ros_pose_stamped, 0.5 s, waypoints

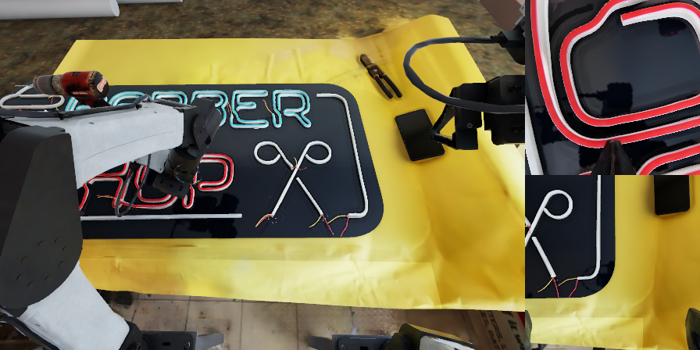R 267 -271 315, 46 1 -89, 2 -100 0, 98. L 331 218 50, 8 45 -89, 98 -21 -1, 1. Camera 47 -2 566, 52 2 -86, 2 -100 -1
right_pose: {position: {x: 0.2671, y: -0.2707, z: 0.3146}, orientation: {x: -0.972, y: -0.009, z: -0.236, w: 0.001}}
right_gripper: {position: 0.0982}
left_pose: {position: {x: 0.3307, y: 0.2181, z: 0.0502}, orientation: {x: -0.755, y: -0.611, z: -0.181, w: 0.154}}
left_gripper: {position: 0.0009}

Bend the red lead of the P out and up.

right_pose: {position: {x: 0.2672, y: -0.2706, z: 0.3146}, orientation: {x: -0.972, y: -0.009, z: -0.236, w: 0.001}}
left_pose: {position: {x: 0.3306, y: 0.2192, z: 0.0513}, orientation: {x: -0.755, y: -0.609, z: -0.184, w: 0.158}}
left_gripper: {position: 0.0000}
